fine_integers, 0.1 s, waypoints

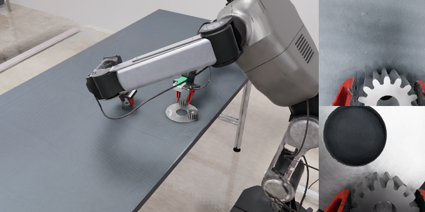R 234 -9 32, 1 34 -94, 100 -1 1, 42. L 435 124 27, 0 -34 -94, -100 1 0, 41. Camera -337 1118 874, 43 -70 -57, -85 -53 0
23392,-871,3206,-20516,-20253,-3610,4220,43547,12450,2671,20188,-20479,3578,4071

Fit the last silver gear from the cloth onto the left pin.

23256,-979,2470,-20555,-20172,-3594,2790,43549,12454,2670,20142,-20513,3435,2728
